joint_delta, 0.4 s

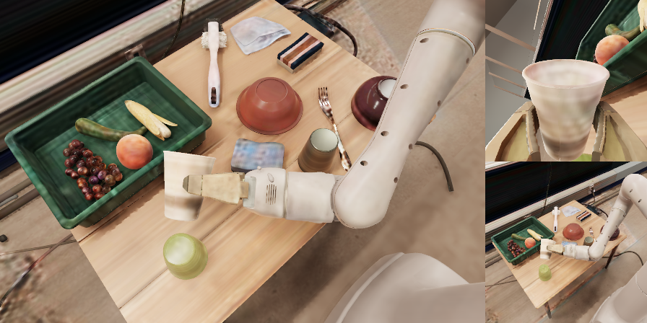R joints -12 73 72 119 1 -63 -181, 507 188 128, 76 64 -6, 25 -38 -89, 79. Camera 297 271 618, 33 -31 -89, -69 -72 -1

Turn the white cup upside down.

R378604612462507636843498
